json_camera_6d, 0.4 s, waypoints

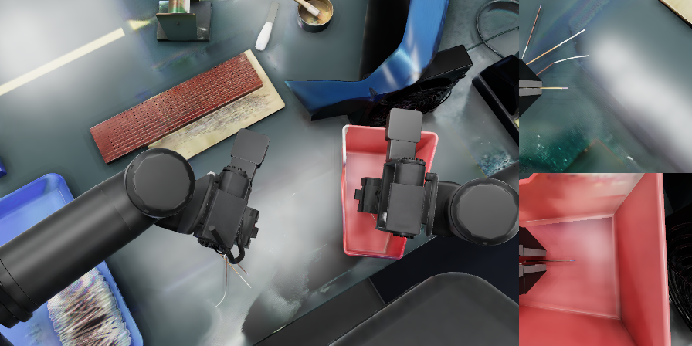R 197 44 821, 2 6 100, 99 13 -3, 9. L -46 99 794, 0 27 96, 95 30 -8, 1. Camera 836, 0 -27 -96
{"right": {"position": [0.197, 0.044, 0.821], "rotation": [0.136, -0.989, 0.056, 0.990, 0.134, -0.032], "gripper": 0.009}, "left": {"position": [-0.046, 0.099, 0.794], "rotation": [0.313, -0.914, 0.256, 0.950, 0.303, -0.081], "gripper": 0.001}}

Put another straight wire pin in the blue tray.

{"right": {"position": [0.136, 0.059, 0.751], "rotation": [0.059, -0.978, 0.201, 0.998, 0.057, -0.015], "gripper": 0.013}, "left": {"position": [-0.164, 0.087, 0.764], "rotation": [-0.019, -0.963, 0.269, 1.000, -0.018, 0.006], "gripper": 0.000}}
